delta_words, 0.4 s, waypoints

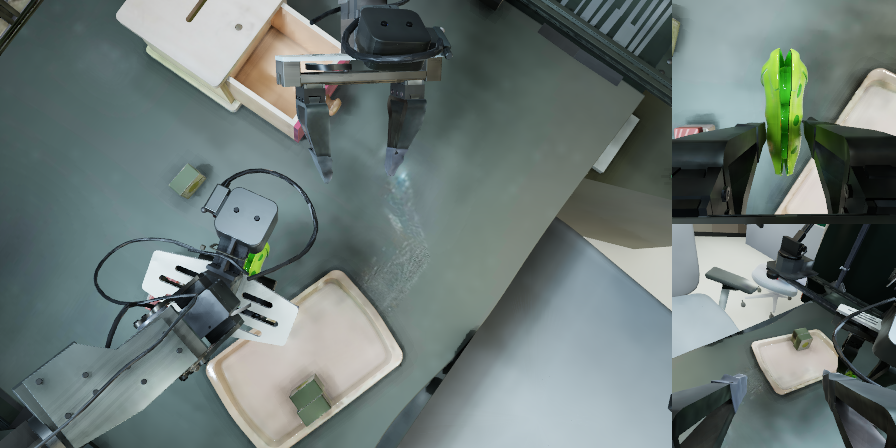R 18 537 101, 2 38 -92, -96 -24 -12, 57. L -112 643 -9, 9 97 23, 93 0 -37, 26. Camera 727, -1 100 8, 100 1 0

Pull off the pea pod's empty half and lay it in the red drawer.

R right 0 close 1 L right 40 up 19 away 4 tipaway 22 cw 16 tipright 14 close 13
